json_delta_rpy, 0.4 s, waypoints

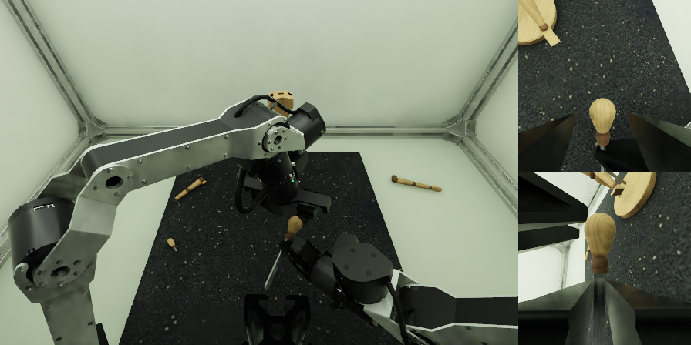R 210 -25 123, 68 63 -38, -5 -47 -88, 11. L 259 -39 159, 7 -26 -96, -46 -86 20, 54. Camera -44 9 591, 70 4 -71, 3 -100 -3

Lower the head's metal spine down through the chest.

{"right": {"position": {"x": 0.0, "y": 0.1, "z": 0.2}, "rotation": {"roll": 0.0, "pitch": 0.0, "yaw": 0.1}, "grip": 0.00}, "left": {"position": {"x": 0.6, "y": -5.6, "z": -24.2}, "rotation": {"roll": 0.0, "pitch": 0.7, "yaw": -0.2}}}
